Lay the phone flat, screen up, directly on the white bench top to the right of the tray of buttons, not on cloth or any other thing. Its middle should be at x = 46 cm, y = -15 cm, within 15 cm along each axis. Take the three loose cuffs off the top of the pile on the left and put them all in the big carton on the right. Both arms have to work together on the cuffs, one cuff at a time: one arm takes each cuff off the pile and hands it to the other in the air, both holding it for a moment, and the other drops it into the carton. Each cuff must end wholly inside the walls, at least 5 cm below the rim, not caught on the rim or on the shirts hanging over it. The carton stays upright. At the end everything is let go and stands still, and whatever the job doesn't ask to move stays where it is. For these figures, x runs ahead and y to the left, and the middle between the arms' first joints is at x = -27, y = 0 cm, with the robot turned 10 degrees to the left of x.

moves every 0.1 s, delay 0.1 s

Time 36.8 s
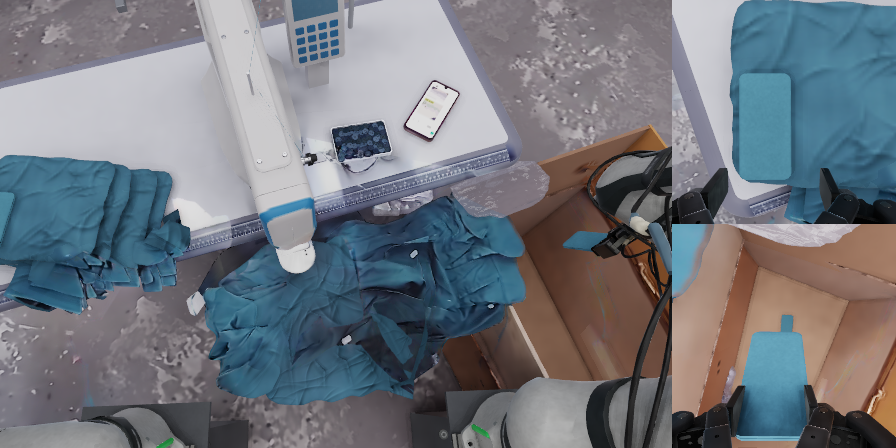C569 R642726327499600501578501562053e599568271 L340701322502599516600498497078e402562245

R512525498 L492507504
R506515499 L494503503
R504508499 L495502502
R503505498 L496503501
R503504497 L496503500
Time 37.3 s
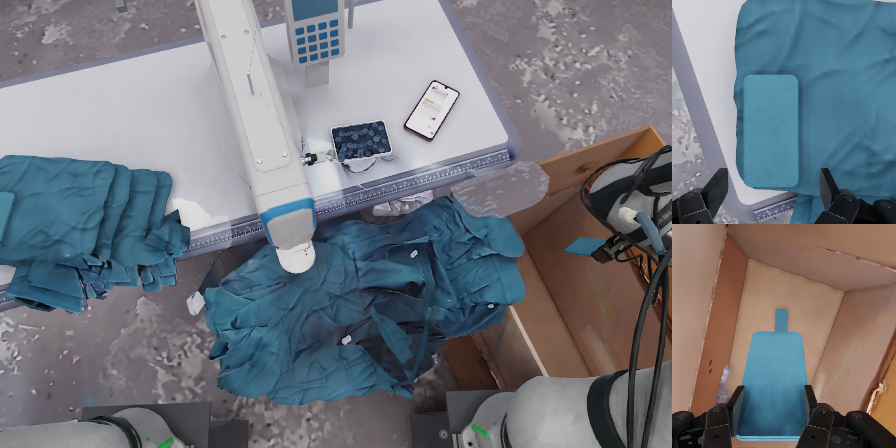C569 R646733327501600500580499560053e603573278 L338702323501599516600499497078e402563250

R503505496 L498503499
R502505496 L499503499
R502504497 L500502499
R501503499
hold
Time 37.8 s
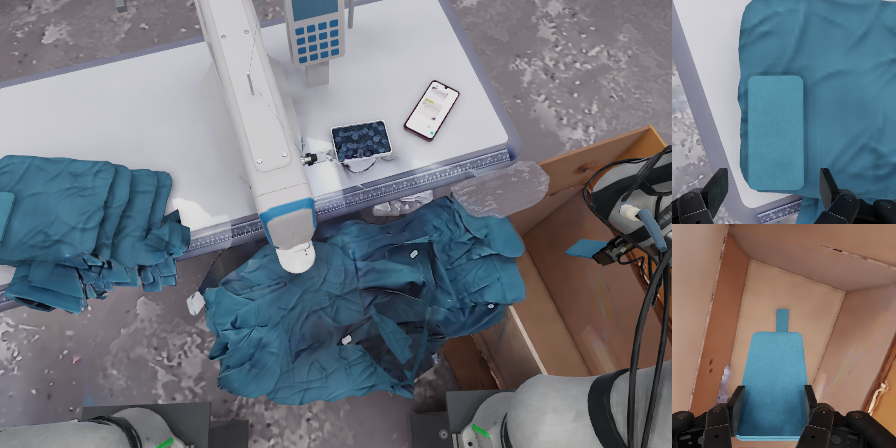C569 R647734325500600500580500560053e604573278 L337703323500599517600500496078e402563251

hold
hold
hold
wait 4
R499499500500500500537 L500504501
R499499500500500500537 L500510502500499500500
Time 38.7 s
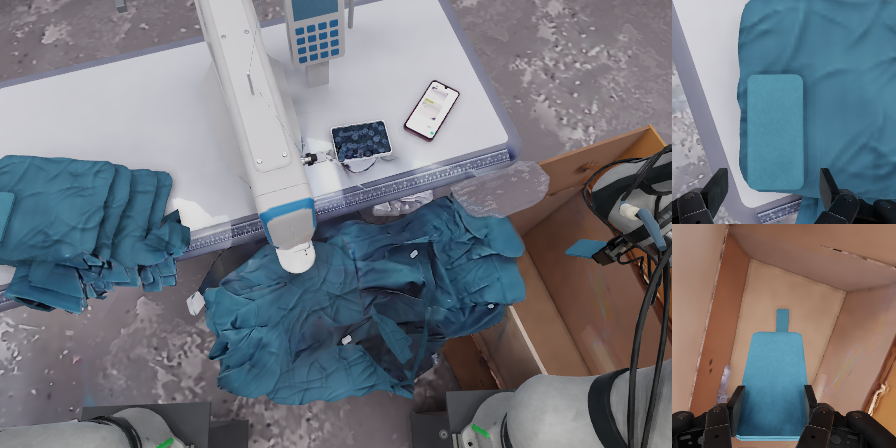C569 R647734326500600500580500560053e604573279 L337704323500599517600500496078e402563251

R499499500500500500537 L499519503
R500499500500500500529 L498526504
R500499500500500500520 L497527503
R500499500500500500511 L495524503
L493519503
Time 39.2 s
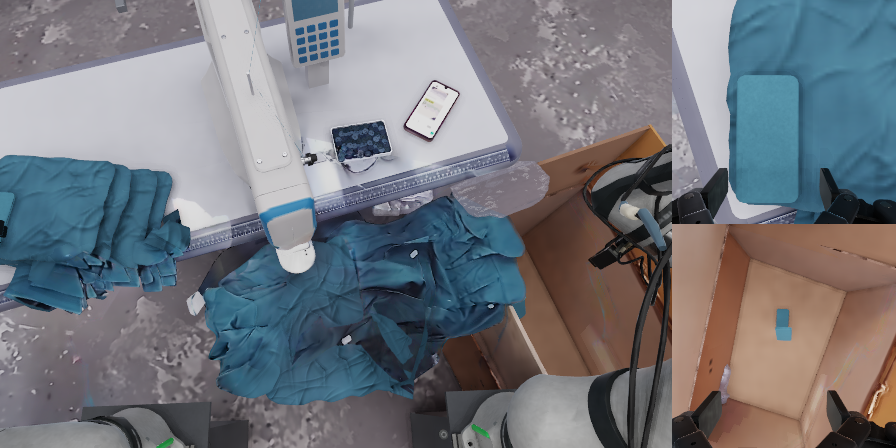C569 R647734326500600500580500560089e604573279 L339709324501598518600500497078e402564256

L491514503
L491509503
L491505503
L492503503
L493502503
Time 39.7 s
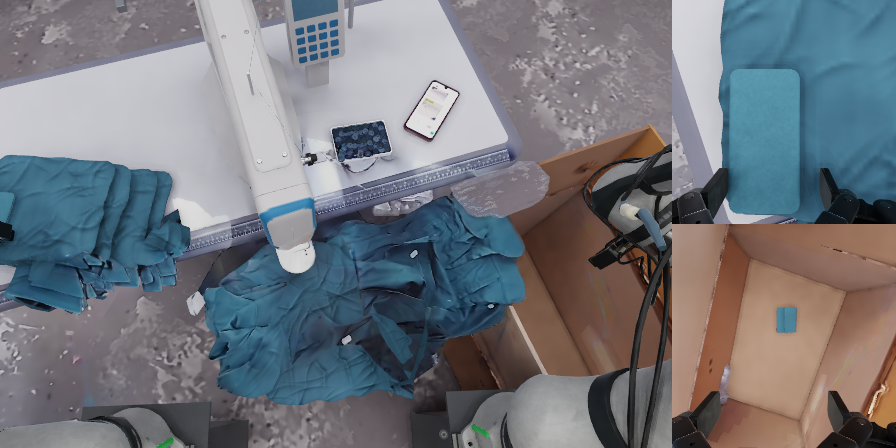C569 R647734326500600500580500560089e604573279 L339713324500599517600500497078e401566261

L493501503
L493502503
L494502502
L496502502
hold
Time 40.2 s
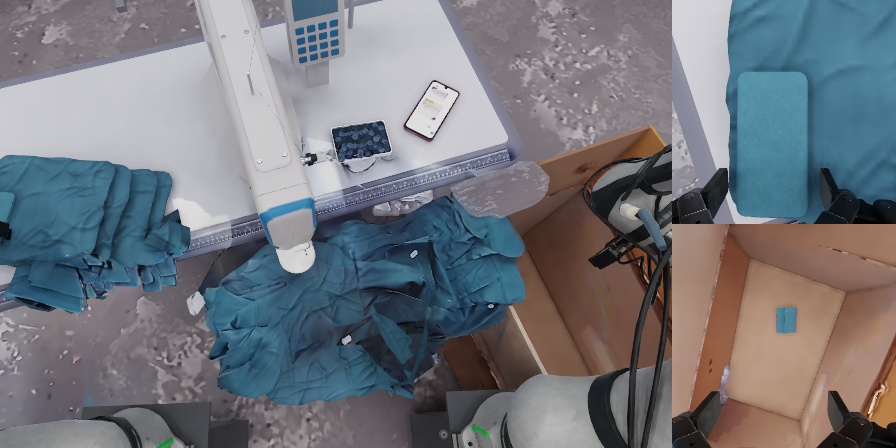C569 R647734326500600500580500560089e604573279 L337714325500599517600501497078e401567262

hold
L502500500
L503499499
L503499499
L502499499
L502499499
L502498499
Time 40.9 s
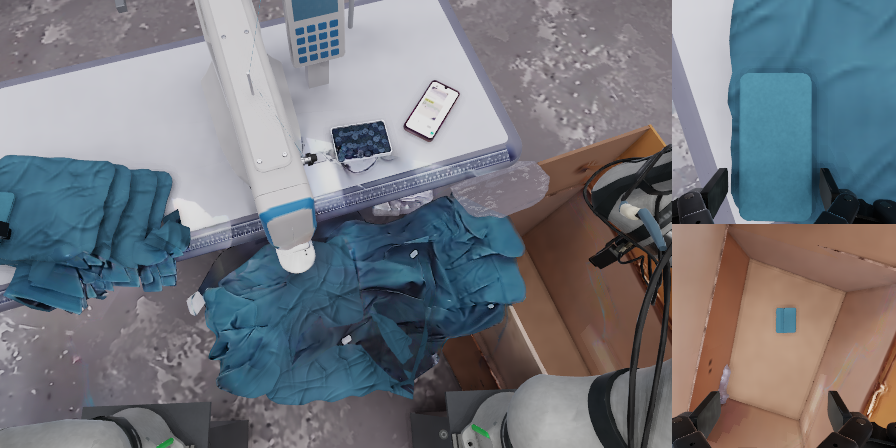C569 R647734326500600500580500560089e604573279 L337714325500599517600501497078e400567263

L501498499
L501498500
L501498500
L501498500
R495497499 L501498500501500500460
R491495499500499500500 L501498501501500500460
R481487498499497501500 L501498500501500500460
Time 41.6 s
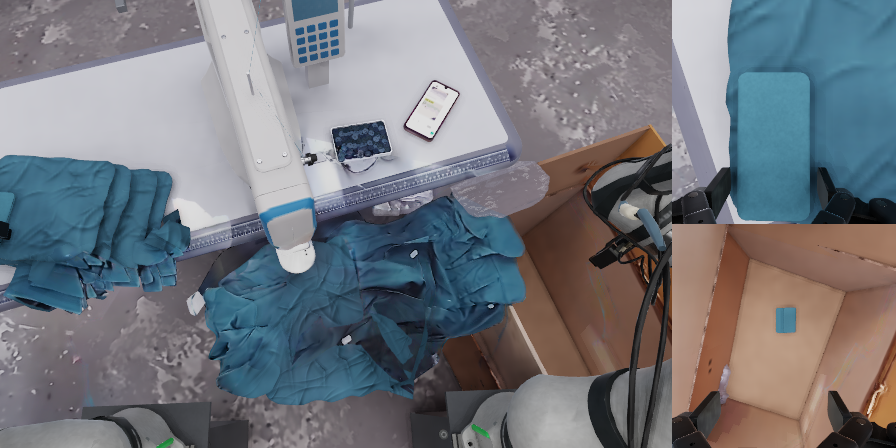C569 R647734326500600500579500561089e603573278 L337714325500599517600500497069e400567263

R471480497499496502500 L501500498500500500460
R458468496498495503500 L500502497500500500460
R449459495498493504500 L501503497499500500460
R443451494498492504500 L501496498499500500460
R441447493498490505500 L501489497499500500460
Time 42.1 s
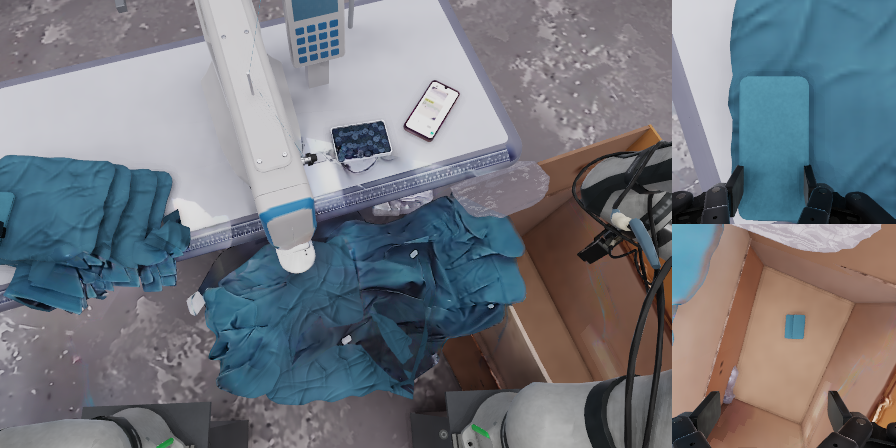C569 R635726327497600499575503566089e597568271 L337713326500598518600500497052e401566261

R442444491498490505500 L508470497499503499490
R444444490498489505500 L516451498500505498490
R445443490499488505500 L534433499501508497490
R446444491499488505500 L550422499502511495490
R447444491499487505500 L564420496503513494490
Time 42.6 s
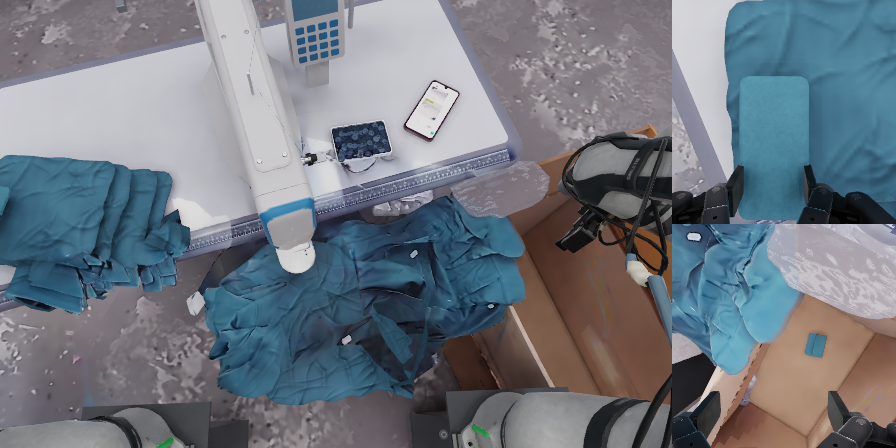C569 R614707327489599496564510576089e589560250 L340702326503599515599498489052e402563250

R448444491499486505500 L571422494503515494490
R449444492499486506500 L575426493503516494490
R450444493500486507500 L577431493503517495490
R450443496501486508500 L577435493503518495490
R451442498501485509500 L576438493504518496490
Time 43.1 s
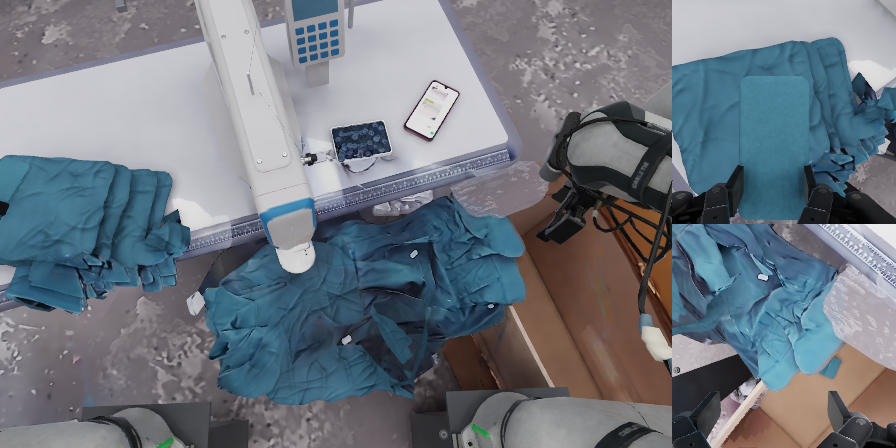C569 R594687325482598492549516586089e586559230 L365675325517597516594490467052e406560219

R451441499501485510500 L575440492504519496490
R451441500501484511500 L575442492504520497490
R452441501502484511500 L576444492505520496490
R452442501502484511500 L577445493506520496490
R453442501502485511500 L578446494506520495490
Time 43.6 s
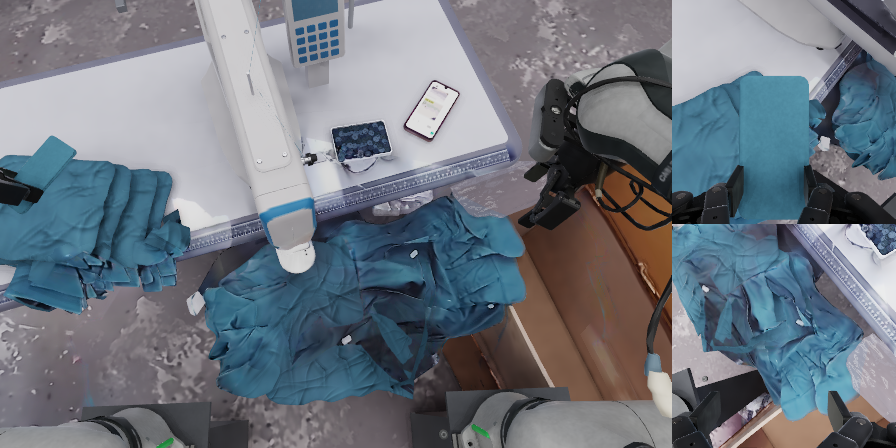C569 R575666324471595490529519594089e586561218 L393654322527595515581486443052e407565199

R453442501503485512500 L579446494507521495490
R453441502503485512500 L579447494507521496490
R453441502504486512500 L579448494507520496490
R454441502504486512500 L580451494507520497490
R454442501504486512500 L581452494506519497490
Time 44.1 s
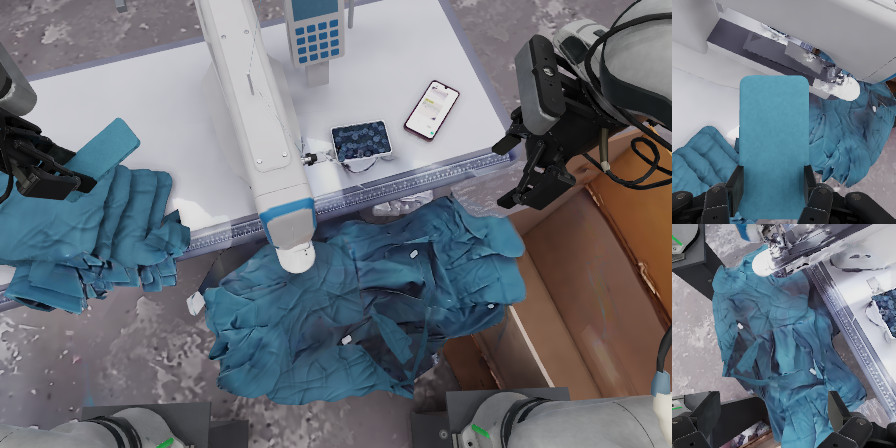C569 R557645323459590488508517598089e589563213 L423635319537592515562488422052e403571189

R453442501504487511500 L582455493506518497490
R453443501504487511500 L583457493506517497490
R452443501504488511500 L585462492506516498490
R451444501504488510500 L586465492505515498490
R448447501505489510500e504496514 L587473493505513498490
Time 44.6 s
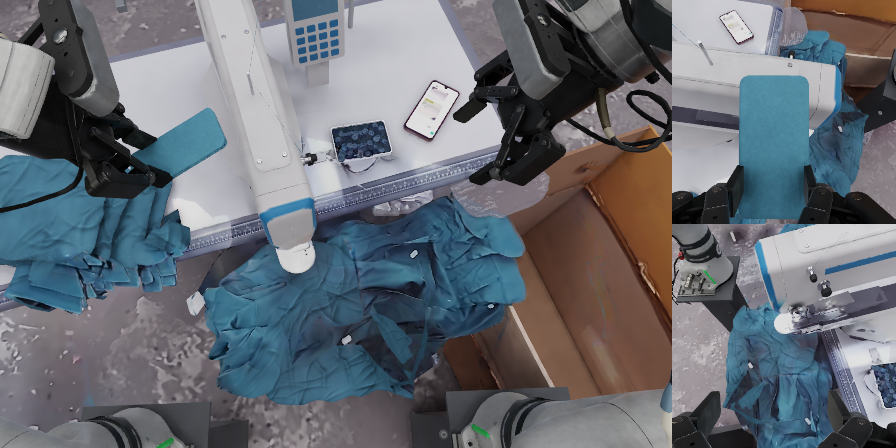C569 R539623321447584486490510599089e592563212 L455620314544589514540494409052e398572189

R446450500505490509500e503496515 L587479497505510498490
R442460498504491508500 L579489503504507498490
R441470497503492507500 L571495507503504499490
R445487498502495505500 L553498511501502499490
R449501501501498503500 L540498514
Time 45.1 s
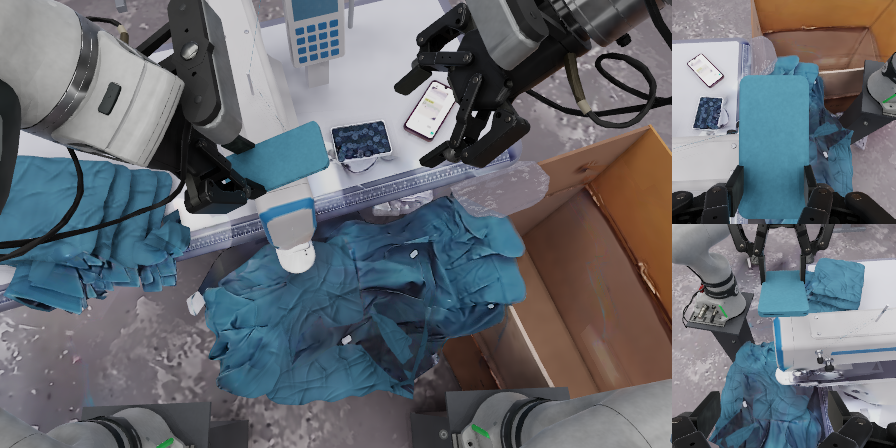C569 R517606316438577483474500597089e594563214 L484616310548587512523500403052e397570194

R455511504 L526496514
R460515505 L517495513500497499490
R469515506499503499500 L512494511500496499490
R477513507499503499500 L511494510500496499490
R485509509499504499500 L510494509500496499490
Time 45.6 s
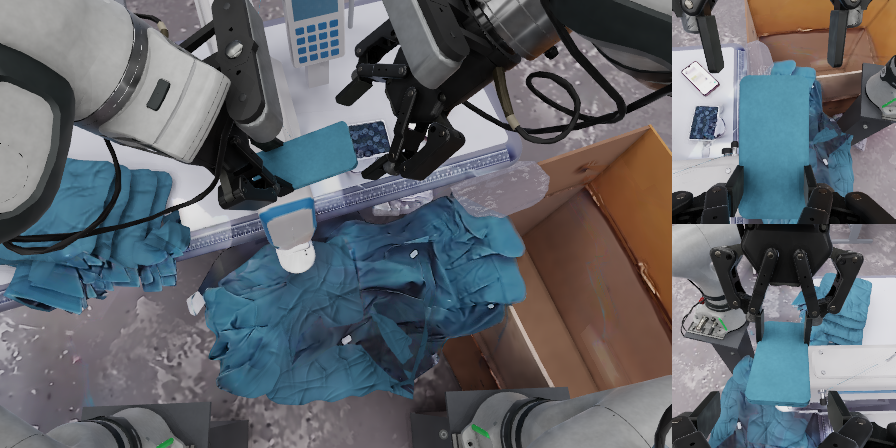C569 R505608314438576482472499596089e593563215 L488616311548587511522500402052e399567198

R490507510499504500500 L510495509500496499490
R493506511499504500500 L509496508500497499490
R493505510499504500500 L506498506
R494505510499503500500 L502500504
R494505510499503500500 L499500502
